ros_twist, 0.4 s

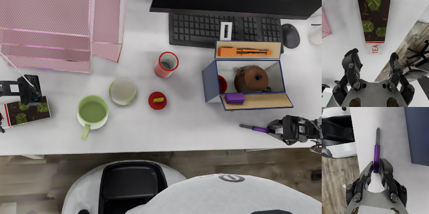R 253 -386 19, 8 62 -78, 99 -13 0, 15. L 301 415 74, 0 0 -100, -97 -22 0, 82. Camera 151 189 851, 20 -24 -95, -4 -97 24

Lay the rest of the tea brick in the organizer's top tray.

right_twist: {linear: {x: -0.001, y: 0.000, z: 0.000}, angular: {x: 0.00, y: 0.00, z: 0.00}}
right_gripper: {position: 0.000}
left_twist: {linear: {x: -0.005, y: 0.022, z: -0.015}, angular: {x: 0.00, y: 0.00, z: 0.00}}
left_gripper: {position: 0.082}
